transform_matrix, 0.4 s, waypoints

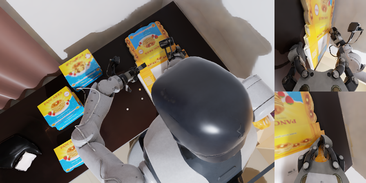R 367 -298 26, 50 -49 -71, -29 -87 40, 0. L 387 -75 55, 3 -89 -45, -4 -46 89, 103. Camera 110 139 1423, 14 -10 -99, -57 -82 0
right matrix: 0.814 -0.290 0.503 0.367 -0.004 -0.869 -0.495 -0.298 0.580 0.401 -0.709 0.026; gripper: 0.000
left matrix: 0.999 -0.039 0.028 0.387 0.008 -0.456 -0.890 -0.075 0.048 0.889 -0.455 0.055; gripper: 0.103

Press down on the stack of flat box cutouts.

right matrix: 0.815 -0.289 0.502 0.367 -0.004 -0.869 -0.494 -0.298 0.580 0.401 -0.709 0.023
left matrix: 0.999 -0.031 0.034 0.387 0.019 -0.398 -0.917 -0.075 0.042 0.917 -0.397 0.061
